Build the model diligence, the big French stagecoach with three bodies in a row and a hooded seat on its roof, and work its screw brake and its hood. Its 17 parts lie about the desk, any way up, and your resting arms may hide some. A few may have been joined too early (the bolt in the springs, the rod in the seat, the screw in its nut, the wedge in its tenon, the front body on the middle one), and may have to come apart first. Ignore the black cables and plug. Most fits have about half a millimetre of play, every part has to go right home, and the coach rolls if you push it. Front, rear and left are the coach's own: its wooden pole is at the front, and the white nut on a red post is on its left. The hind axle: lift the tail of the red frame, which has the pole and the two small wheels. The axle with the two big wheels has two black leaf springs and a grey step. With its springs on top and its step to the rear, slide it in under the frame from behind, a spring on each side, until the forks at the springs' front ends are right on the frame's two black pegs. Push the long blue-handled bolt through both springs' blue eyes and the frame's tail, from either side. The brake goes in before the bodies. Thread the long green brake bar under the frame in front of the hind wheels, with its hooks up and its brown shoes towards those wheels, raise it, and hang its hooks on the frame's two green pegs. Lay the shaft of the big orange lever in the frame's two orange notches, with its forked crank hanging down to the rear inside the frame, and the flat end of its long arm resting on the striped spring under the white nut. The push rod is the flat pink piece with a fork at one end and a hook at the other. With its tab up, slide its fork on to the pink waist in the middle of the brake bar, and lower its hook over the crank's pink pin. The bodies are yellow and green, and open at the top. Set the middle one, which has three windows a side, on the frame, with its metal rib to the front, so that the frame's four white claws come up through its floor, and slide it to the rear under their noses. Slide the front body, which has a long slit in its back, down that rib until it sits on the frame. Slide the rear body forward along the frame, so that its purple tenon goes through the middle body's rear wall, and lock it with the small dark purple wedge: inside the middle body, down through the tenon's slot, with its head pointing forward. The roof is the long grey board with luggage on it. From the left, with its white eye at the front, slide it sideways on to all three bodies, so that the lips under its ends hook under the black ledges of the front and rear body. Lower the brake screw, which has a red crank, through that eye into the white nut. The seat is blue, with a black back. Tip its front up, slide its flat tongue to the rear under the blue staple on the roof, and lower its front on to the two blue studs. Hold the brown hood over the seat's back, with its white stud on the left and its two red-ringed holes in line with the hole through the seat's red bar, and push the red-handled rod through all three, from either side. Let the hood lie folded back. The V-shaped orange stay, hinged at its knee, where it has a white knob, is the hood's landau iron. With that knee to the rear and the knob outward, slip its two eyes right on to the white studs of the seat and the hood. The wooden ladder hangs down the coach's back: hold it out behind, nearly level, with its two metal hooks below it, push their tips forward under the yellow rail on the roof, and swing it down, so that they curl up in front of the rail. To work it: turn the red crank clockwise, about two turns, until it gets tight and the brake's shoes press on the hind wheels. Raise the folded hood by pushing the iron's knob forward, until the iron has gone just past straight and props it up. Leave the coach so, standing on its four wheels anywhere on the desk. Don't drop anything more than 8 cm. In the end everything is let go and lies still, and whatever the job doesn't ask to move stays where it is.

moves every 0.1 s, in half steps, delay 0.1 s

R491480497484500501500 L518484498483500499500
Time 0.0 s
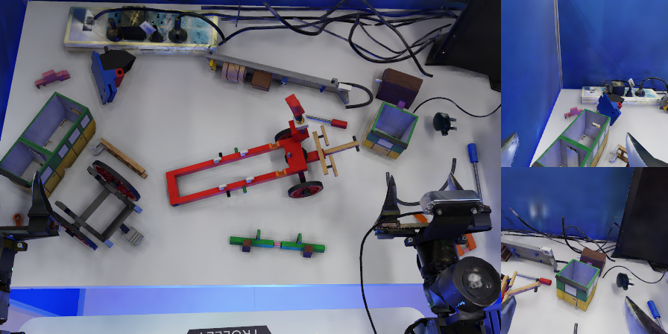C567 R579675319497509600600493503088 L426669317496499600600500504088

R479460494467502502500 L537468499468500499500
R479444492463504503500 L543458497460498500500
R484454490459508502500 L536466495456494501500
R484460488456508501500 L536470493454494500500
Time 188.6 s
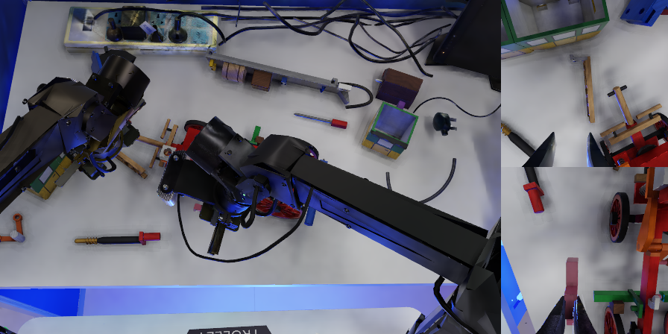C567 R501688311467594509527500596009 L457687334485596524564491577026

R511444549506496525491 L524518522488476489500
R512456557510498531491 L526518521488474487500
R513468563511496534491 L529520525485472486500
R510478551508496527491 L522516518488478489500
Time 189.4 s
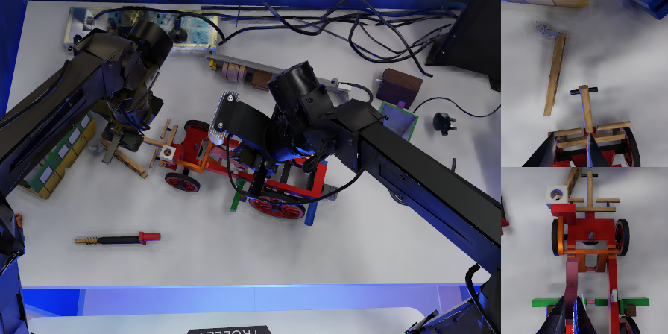C567 R509683333440578518530501595009 L467695345495600506537497593026

R492520521507494515491 L522520518488478489500
R496534514503496510491 L517534514491484492500
R494528508504496507491 L504536501495492497500
R491520505504496505491 L502530499
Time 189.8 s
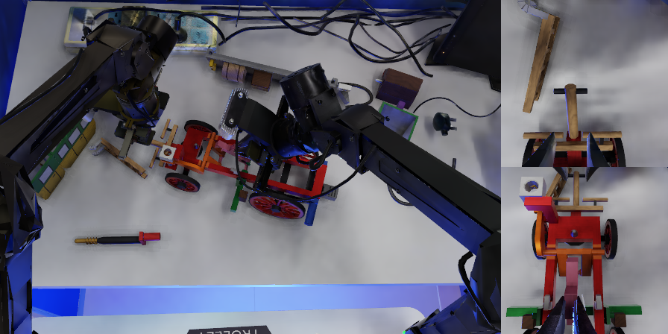C567 R509690335436575518528501596009 L470701347499600500528501596026

R490508503504496505491 L501516502
R492498500 L500514500
R494494500 L499514498
R494494500 L500516500
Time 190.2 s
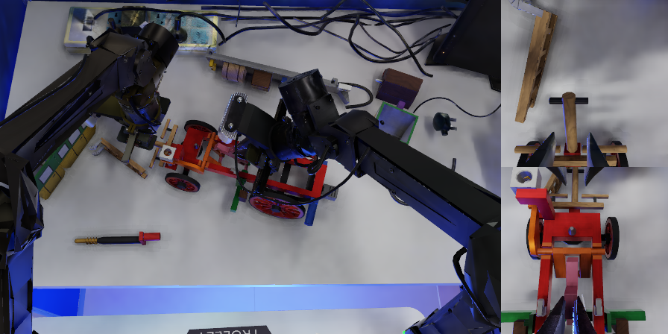C567 R509692336436574519528500596009 L470704347499600500528500596026

R494492500 L500514500
R494492500 L500516500
R496494499 L500516500
R496494501 L500512500
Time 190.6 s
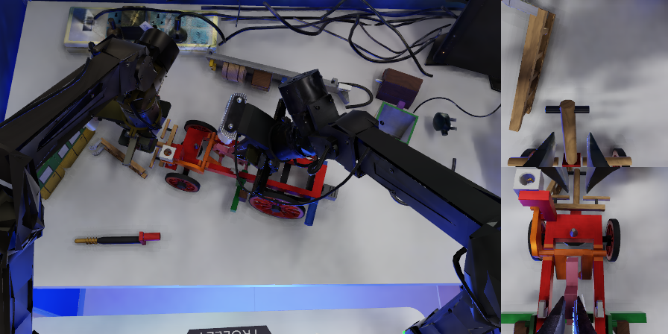C567 R508692336435573518527500596009 L470707347499600500528500596026

R498496501 L499506498
hold
hold
hold
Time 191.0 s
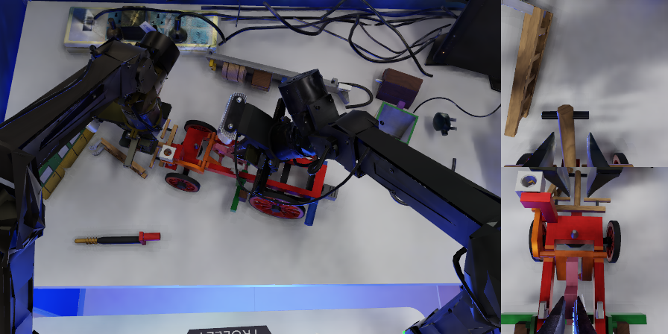C567 R508691336434573518527500596009 L470708347499600500528500596026

hold
L499500498500500500474
L499500498500500500474
L500498500500500500487
L500498500500500500491
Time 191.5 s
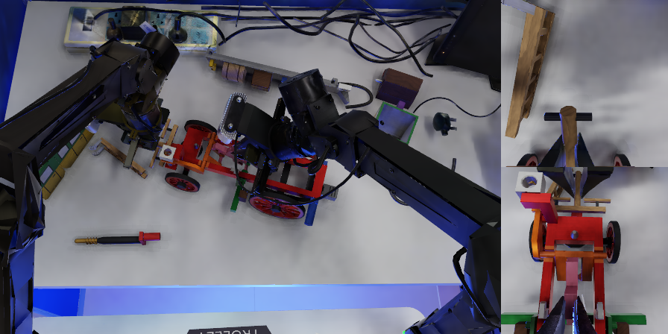C567 R508691336434573518527500596009 L470708347499600500528500596009

L500498500500500500491
L500498500500500500491
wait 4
R500500500501500502491
R500500500504498505491
R502508499
R502518499
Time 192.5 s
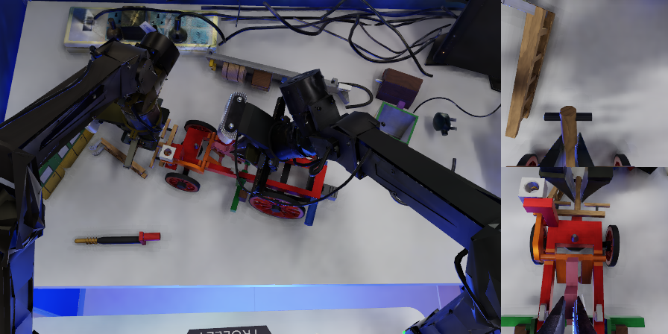C567 R508691336432571519526499597009 L470708347499600500528500596010

R502522499
R502526499
R501530497
R501528497
